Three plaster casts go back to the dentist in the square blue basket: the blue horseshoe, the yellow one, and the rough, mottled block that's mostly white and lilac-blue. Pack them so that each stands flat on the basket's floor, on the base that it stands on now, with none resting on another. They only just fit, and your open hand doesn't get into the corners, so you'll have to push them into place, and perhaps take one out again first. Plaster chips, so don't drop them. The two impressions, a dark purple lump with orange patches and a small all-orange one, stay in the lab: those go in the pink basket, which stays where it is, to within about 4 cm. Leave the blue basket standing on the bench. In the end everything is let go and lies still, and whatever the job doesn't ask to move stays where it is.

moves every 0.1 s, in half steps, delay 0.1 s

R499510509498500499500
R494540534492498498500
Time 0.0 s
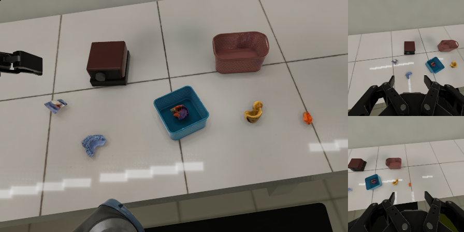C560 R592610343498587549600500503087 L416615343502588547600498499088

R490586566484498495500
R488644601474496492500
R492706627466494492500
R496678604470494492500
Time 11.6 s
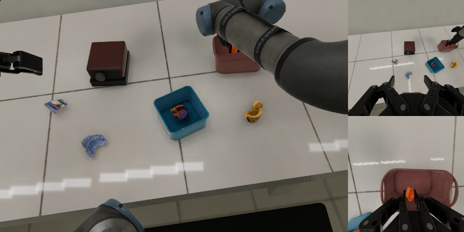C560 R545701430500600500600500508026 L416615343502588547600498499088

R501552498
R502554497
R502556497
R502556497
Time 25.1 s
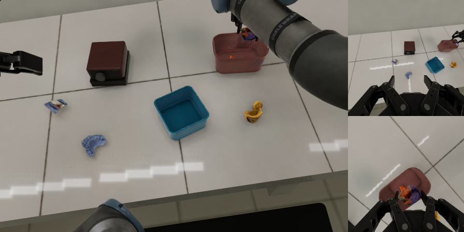C560 R556689433500600500582500442068 L416615343502588547600498499088

R500546500
R500546500
R500546500
R500548500
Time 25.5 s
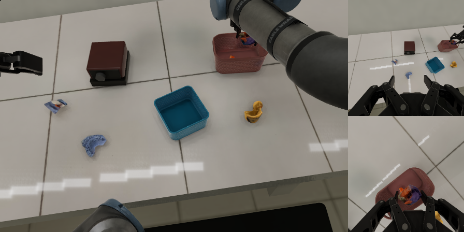C560 R556694434500600500582500442068 L416615343502588547600498499088

R498550499
R499550497
R499552497
R499546497
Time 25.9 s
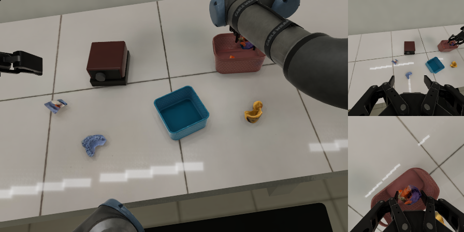C560 R556700434500600500582500442068 L416615343502588547600498499088

R501546498
R500546500
R500548500
R500550500
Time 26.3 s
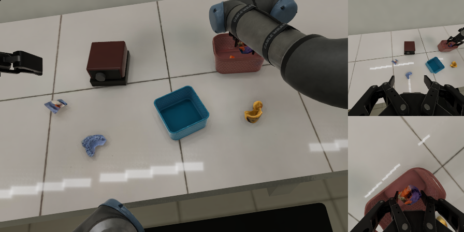C560 R556705434500600500582500442068 L416615343502588547600498499088

R501552498
R499552497
R499546497
R499534497
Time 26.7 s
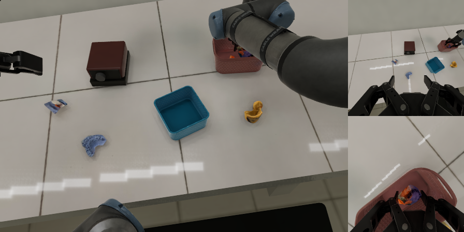C560 R556711434500600500582500442068 L416615343502588547600498499088

R500522500
R500512500500498500514
R500508500500498500511
R501504498500498500511
